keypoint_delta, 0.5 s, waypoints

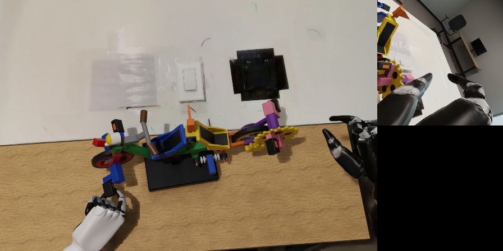R 252 792 301, -76 15 64, 28 -80 53, 20, tips 15 89 169, 14 128 188, 6 91 124, -8 97 116, -31 110 118. L -172 1019 227, -1 41 91, 81 -54 25, 21, tips -12 98 162, -12 144 169, -3 110 116, 11 112 111, 35 114 109. Camera 1118, 0 94 35, 100 0 0

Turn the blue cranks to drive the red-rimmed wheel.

R500500500499504498502497503t500501500i500500500 L502504500513489505489506498t500500500i500500500
